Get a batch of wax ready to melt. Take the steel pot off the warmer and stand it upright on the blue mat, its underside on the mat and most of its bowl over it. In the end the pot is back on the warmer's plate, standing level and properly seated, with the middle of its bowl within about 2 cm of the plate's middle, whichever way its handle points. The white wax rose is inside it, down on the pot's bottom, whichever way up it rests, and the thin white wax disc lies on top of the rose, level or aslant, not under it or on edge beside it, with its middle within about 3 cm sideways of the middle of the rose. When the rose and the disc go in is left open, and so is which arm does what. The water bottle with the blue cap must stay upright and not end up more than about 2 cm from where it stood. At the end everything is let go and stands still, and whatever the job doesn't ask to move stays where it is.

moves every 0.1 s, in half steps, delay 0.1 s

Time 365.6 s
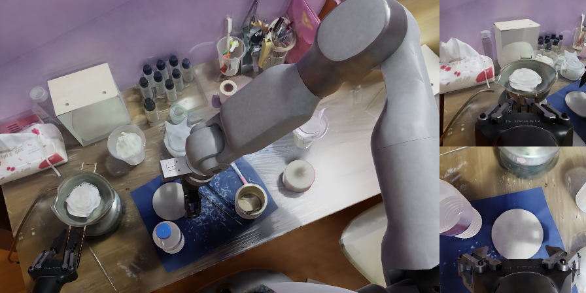C568 R474746312471595492473500596102e554609335 L418714287499553585600500501021e433655134

R498512501
R500508502
R500510502
R500512502
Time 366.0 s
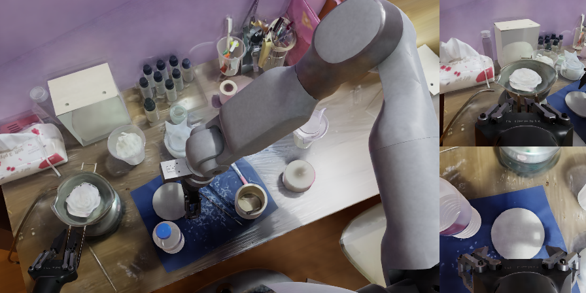C568 R474748311471595492473500596102e554610335 L418714287499553585600500501021e433655134

R500514502
R500512502
R497512503
R497512503
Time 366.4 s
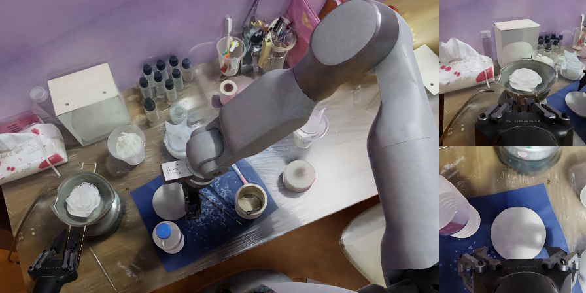C568 R474750311471595492473500596102e553611335 L418714287499553585600500501021e433655134

R500508502
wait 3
R500500502
R499496504
R499496504500500500460 L500500500500500500479
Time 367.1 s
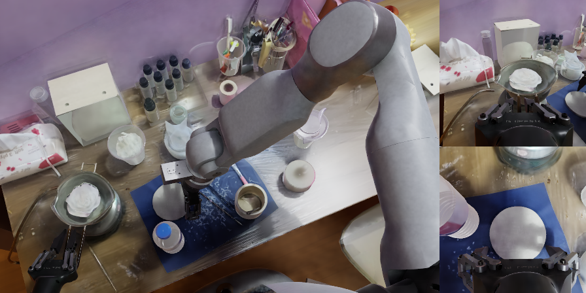C568 R474751312471595492473500596102e553612335 L418714287499553585600500501021e433655134

R500496502500500500460 L500500500500500500479
R502496500500500500460 L500500500500500500488
R504498499498500500460 L500500500500500500493
R504498499499500498460 L500500500500500500493
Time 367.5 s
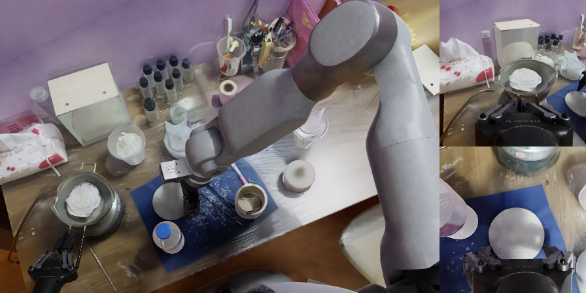C568 R473750312471595492473500596093e553612335 L418714287499553585600500501007e433655134

R504498501500500498460 L500500500500500500493
R506482501 L502488500
R508464500 L502476500
R519434509 L513458505500508500493
